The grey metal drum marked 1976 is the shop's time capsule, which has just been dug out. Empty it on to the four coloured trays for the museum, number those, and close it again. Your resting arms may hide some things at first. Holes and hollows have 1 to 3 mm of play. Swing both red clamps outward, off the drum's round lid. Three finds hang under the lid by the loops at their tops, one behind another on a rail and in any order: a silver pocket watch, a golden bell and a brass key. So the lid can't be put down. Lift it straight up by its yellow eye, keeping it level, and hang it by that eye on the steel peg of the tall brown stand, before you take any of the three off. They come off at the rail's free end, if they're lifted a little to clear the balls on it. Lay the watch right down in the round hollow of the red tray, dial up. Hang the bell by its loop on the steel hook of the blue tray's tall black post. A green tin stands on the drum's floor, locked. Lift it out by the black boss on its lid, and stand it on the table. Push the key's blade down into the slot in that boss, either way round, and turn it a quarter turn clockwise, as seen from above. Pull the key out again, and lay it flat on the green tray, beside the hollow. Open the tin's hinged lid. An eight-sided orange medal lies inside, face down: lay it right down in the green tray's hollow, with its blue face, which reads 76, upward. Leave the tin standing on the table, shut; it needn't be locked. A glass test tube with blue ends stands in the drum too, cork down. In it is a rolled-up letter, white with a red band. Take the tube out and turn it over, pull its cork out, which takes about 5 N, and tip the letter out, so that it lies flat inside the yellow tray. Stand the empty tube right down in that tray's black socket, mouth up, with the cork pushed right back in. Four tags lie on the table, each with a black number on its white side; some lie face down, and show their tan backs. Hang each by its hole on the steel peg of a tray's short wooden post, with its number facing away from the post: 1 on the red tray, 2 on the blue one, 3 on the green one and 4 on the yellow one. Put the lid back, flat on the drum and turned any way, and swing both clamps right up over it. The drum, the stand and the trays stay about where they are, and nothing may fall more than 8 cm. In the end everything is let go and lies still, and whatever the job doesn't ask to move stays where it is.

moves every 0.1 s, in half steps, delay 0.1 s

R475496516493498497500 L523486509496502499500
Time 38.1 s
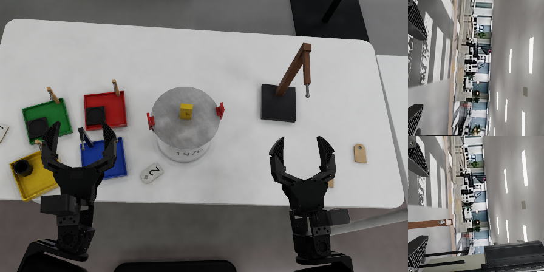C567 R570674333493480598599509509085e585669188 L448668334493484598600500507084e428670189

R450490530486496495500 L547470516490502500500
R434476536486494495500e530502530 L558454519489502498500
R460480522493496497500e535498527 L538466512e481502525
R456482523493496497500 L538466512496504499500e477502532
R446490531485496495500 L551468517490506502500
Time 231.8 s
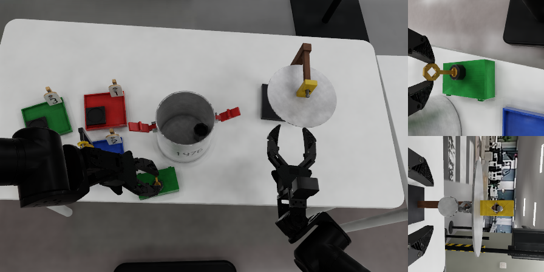C567 R577704349509500600600500491061e611660226 L489716308553584510480501598025e404597273

R506494554 L499492506502490501490
R506496544 L501492506502492501490
R504496524 L501482506
R502498510 L501474506
R501500504 L501474506
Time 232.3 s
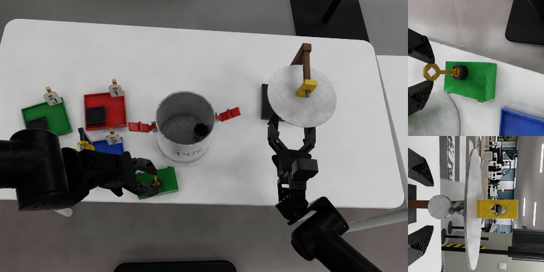C567 R578703358509500600600500491061e607662231 L488714308552584513474501596025e403596272

R499498504 L501484506
R499498504 L503486503
R499498504 L502484501
L503480503
L503480503
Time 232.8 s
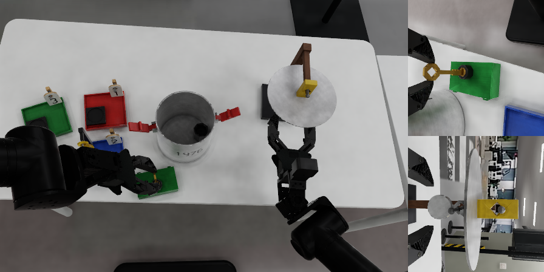C567 R578703358509500600600500491061e607662231 L488710309552584514474500596025e402593271

L503482503
L503490503
L503494503
L502496501
L502496501
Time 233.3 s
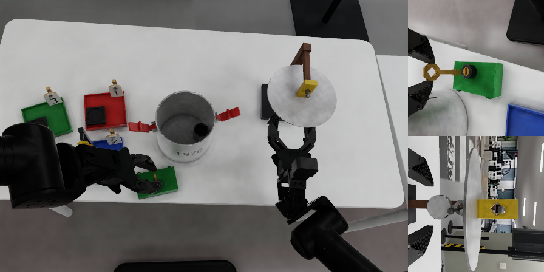C567 R578703358509500600600500491061e607662231 L488708309552584514474500596025e402591270

L502498501
L503498503
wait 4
R502498508 L481478496500504508490
R504498518 L461454493502510516490
R505496523 L455440494505514519490
R504498516 L469460497503508514490
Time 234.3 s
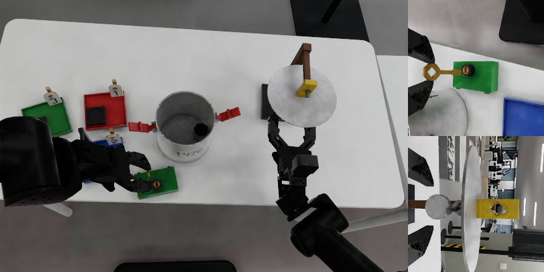C567 R578703361509500600600500491061e607662232 L483702308546588512478498598025e401586268

R504498516 L466464502503508514490
R505498519 L449462500503512520490
R505496523 L444452507505514521490
R504498516500500500460 L442466518503514522490
R501500506500500500460 L437480529503514522490
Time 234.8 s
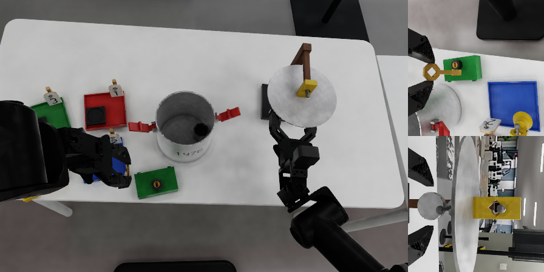C567 R579702365509500600600500491059e605663235 L472692308532594510489493599025e401575264

R502500500500500500460 L432486536503512522490e505484497
R500500498500500500460 L458492524503506514490e501496498
R500500498500500500460 L465496525503506512490
R500500498500500500460 L449496535502512518490
L436494542503512520490
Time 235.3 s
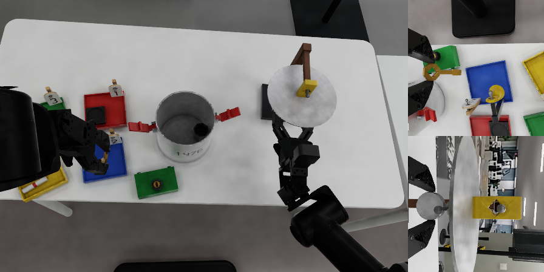C567 R579702366509500600600500491045e605663235 L459689315518598510501490599025e403570263

L457496528503506514490
L457498526503506514490
L444498534502512518490
L433496540503512520490
L455498527501506514490
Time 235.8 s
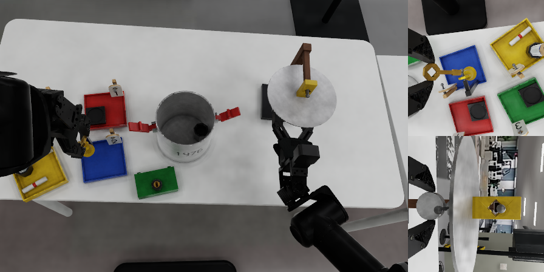C567 R579702366509500600600500491045e605663235 L445688324504599512513488598025e406568265

L457498526501506514490
L445500536502512518490
L435502540503512522490
L456502523501506514490
L464516523501508514490
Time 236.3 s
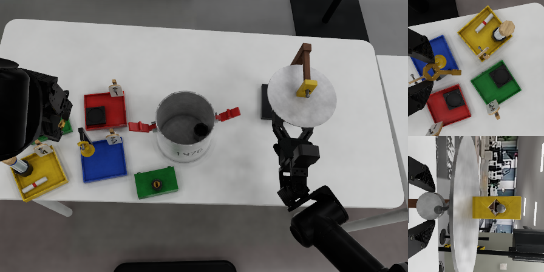C567 R579702366509500600600500491045e605663235 L433688333490598515523488597025e411567268

L455532535501512520490
L451538538501512522490
L457546537501512522490
L465554535501512520490
L469560534501512520490
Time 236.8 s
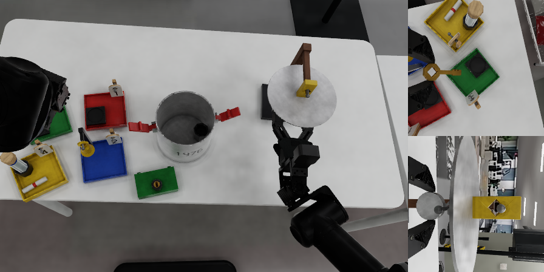C567 R579702366509500600600500491045e605663235 L423696343474595519535491593025e418573275

L478540521501508514490
L478540521501508514490
L469548534502510518490
L467558534503512520490
L476540522501508514490e508552515
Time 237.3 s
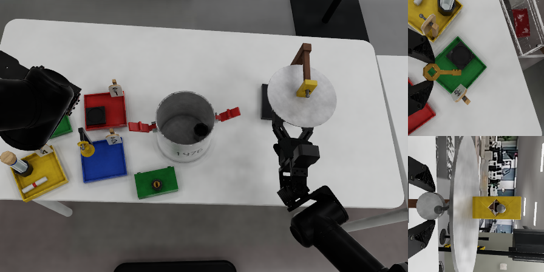C567 R579702366509500600600500491045e605663235 L417708351463590524545495589025e425584282

L478540520501506514490e505556511
L480546527503506514490
L485550522501508514490
L484538518501506512490
L488532509499504506490
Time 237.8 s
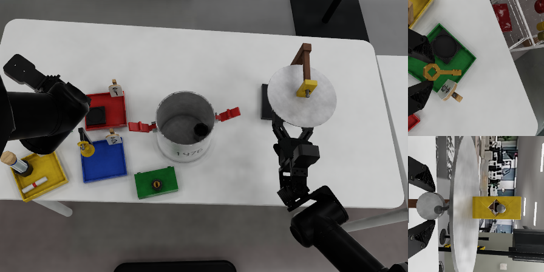C567 R579702366509500600600500491045e605663235 L412719357454584528552500586025e430598285

L493528504e494534499
L496524501e491528498
L497520497
L498516500
L499514502
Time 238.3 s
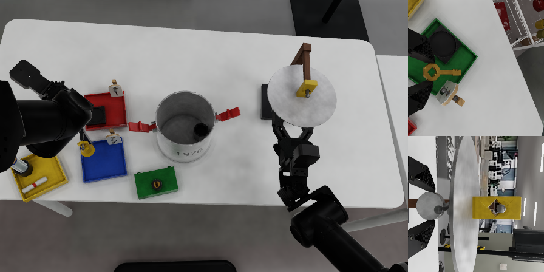C567 R579702366509500600600500491045e605663235 L411725358452583529552501585025e430605286

L500516502
L500516502
L500510502
L502504501
hold
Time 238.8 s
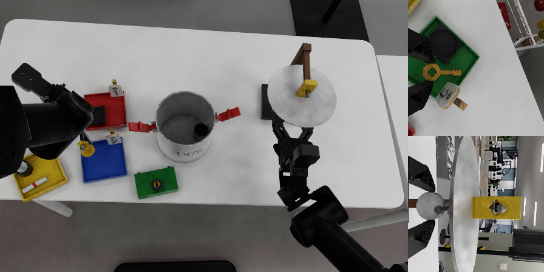C567 R579702366509500600600500491045e605663235 L410728358452583528552501585025e431608286

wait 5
L502506500500500502490
L502512501
L502512500
L498510500500500502490
L500512500
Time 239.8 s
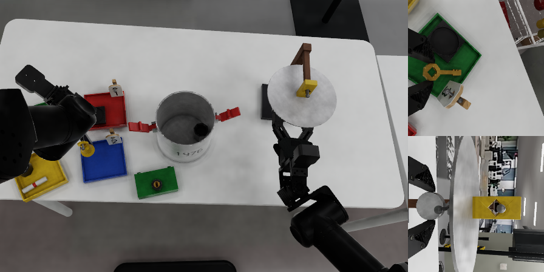C567 R579702366509500600600500491045e605663235 L411730358452583529553501585025e432610286

L500512500501500504490
L500506500
hold
L496498499
L496498499
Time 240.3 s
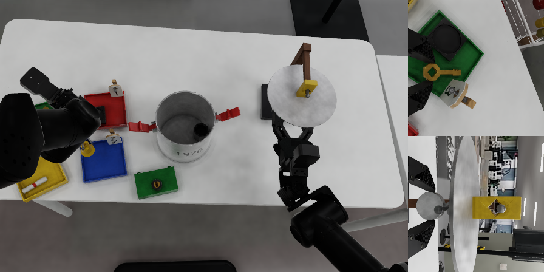C567 R579702366509500600600500491045e605662235 L412732358450582530553501585025e434613286

L496498499
L496498499
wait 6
R500498500 L500500500500500500514
R500494500 L500500500500500500509
R500494500 L500500500500500500507
R500494500 L500498500
R500496492 L500468500
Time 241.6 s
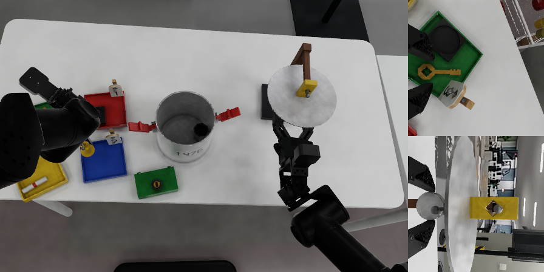C567 R579701366509500600600500491045e606662235 L411732358450582529553502585033e433611286

R500498484 L500440500
R498502484 L501436504
R497502480 L518452490495488487500
R496500476 L531460476488478476500
R498500472 L541456484490476474500
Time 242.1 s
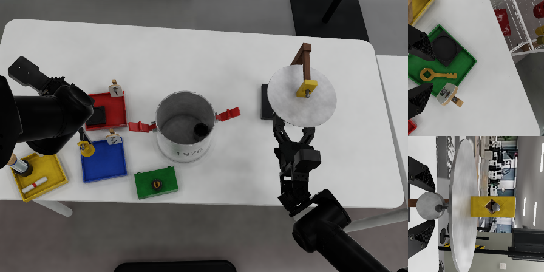C567 R579701362509500600600500491045e608661233 L412720356453585523547502588033e430601285

R496498472 L543456484490474474500
R496500472 L545458481487474472500
R496500472 L542456486489474472500e471482488
R498500472 L542456486490474474500e471486488
R498500474 L545460481489474472500
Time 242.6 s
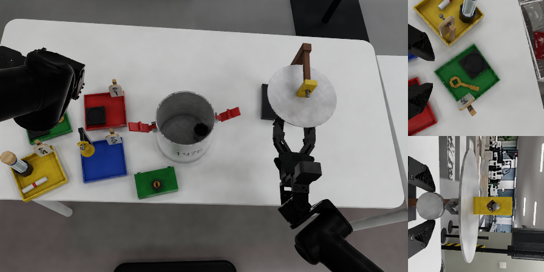C567 R578701355509500600600500491045e610660229 L422710349471596503525505597033e423594283

R496500474 L549462480489474472508
R496500472 L547464481490474474508
R496500472 L547468481490474474523
R496500472 L546468479488474474520
R497500470 L544468477488474474518
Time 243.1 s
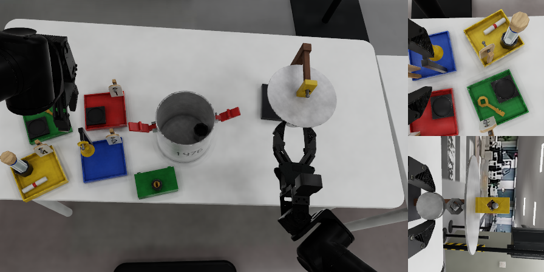C567 R578701348509500600600500491045e613659225 L433701342496599487502513599047e418591280

R497500470 L546468479490474474510
R495508452 L543470480490476476505
R493512436e503500460 L541472480489478478500
R493516444e502502465 L531478484492484483500
R472498468502490508490 L530478487494484483500
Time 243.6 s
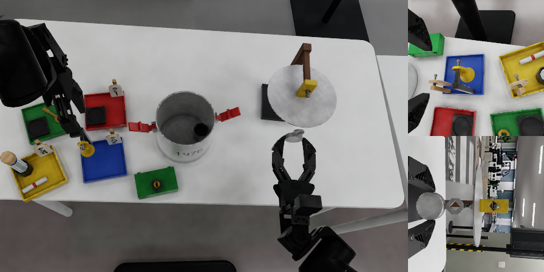C567 R577703336509500600600499491045e615658220 L444694335521595478485526595061e413591278

R443478483505476513490 L537476481491478479500
R452482489504478509490 L529480485492484483500
R452482489504480509490 L529480485494484483500
R440478487505474511490 L538476479491480479500
R450480489504478509490 L527480485492484485500
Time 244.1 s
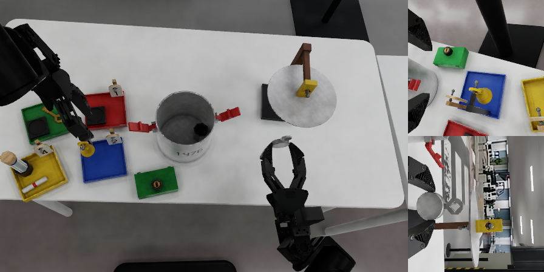C567 R564699332490497599599508510045e616657217 L451689330540588476474537589061e408591275

R455478490505480511490 L530480487492484483500
R440474489505474513490 L537476481491480479500
R451478493504480509490 L527482485492484485500
R453476492506480509490 L531482483492484483500
R440472489507474513490 L538478479491480479500
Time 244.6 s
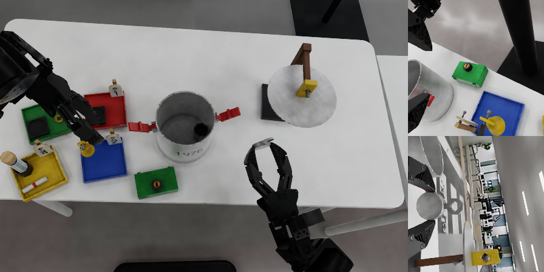C567 R551694329471491595594516530045e616657218 L459683326557579477466548581061e403592271

R453480492505480511490 L525484484492484485500
R453480491504480509490 L529480483492486483500
R440476489505474511490 L536474479491480479500
R451478493505480511490e486512503 L525482484492484485500
R453478492505480511490e484514504 L527480483492486483500
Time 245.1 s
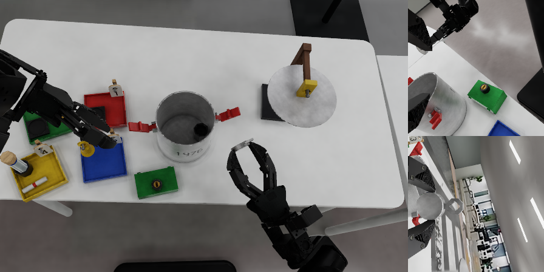C567 R536688325452484586583523551045e615658221 L467678321573566482462560570061e396594266

R444476488505474513490 L535474482491480479500
R453480492504480509490 L525482482492484485500
R452478495506482509490 L526480482492484485500
R440474489507474511490 L534474480491480479500
R451478493505480511490 L527480483492486483500
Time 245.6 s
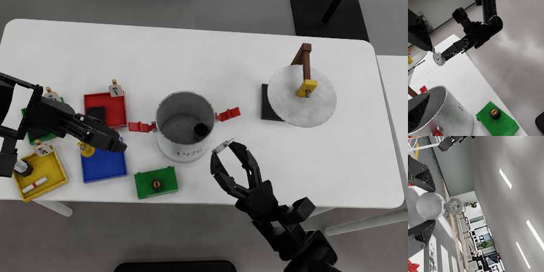C567 R523683322437475574568528568045e611661223 L474672317584553491462572558061e390596259

R453478492504480509490 L527480483492484483500
R440476487505474511490 L535472482491478479500
R451478493504480509490 L524482480492484485500
R451478493505480511490 L512494489497496495500
R440476489505474513490 L504496501
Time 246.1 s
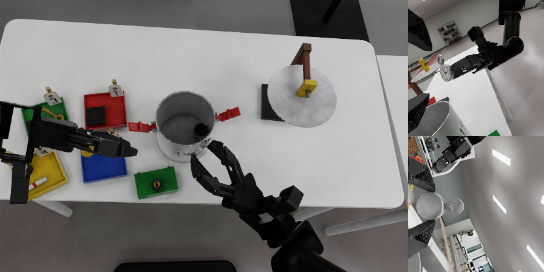C567 R510678319426466559550531581045e606664228 L480667313592540500465581547061e385600252

R449480493504480509490 L502498501
R454480494506480509490
R451480491504476509490
R451478493504480509490
R473486498503490505490e477510507
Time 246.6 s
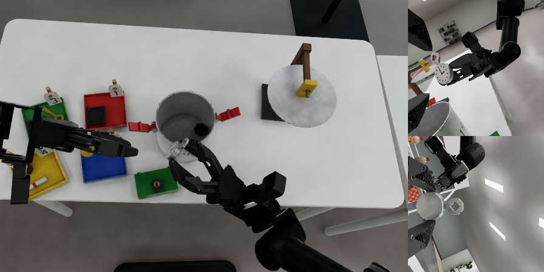C567 R497673315420457541529531590045e599667234 L481667313592540500465581547061e385600252

R477490499503492503490
R479490497501490506490
R475488498501490506490
R479490499503492503490
R484492500503492503490
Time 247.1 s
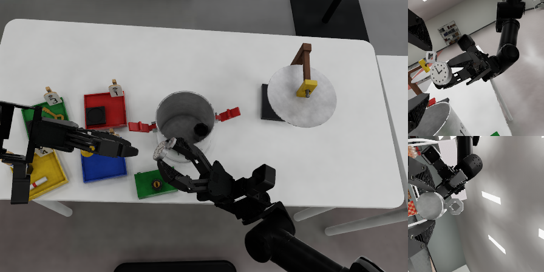C567 R490670314418453533520530593045e594668236 L481666313592540500465581547061e385600252

R485492499501494504490
R485492499501494504490
R485492497501494504490
R486494501500494502490
R492496500
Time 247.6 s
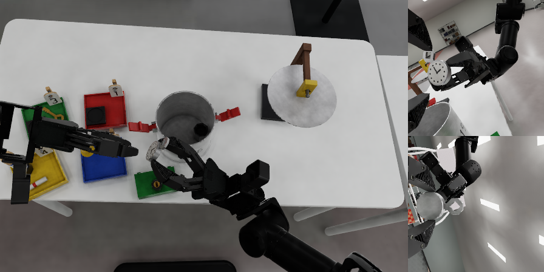C567 R487669313418450528514530594045e591669238 L481666313592540500465581547061e385600252

R497496503
hold
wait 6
L511504502
L521510501
L522512499
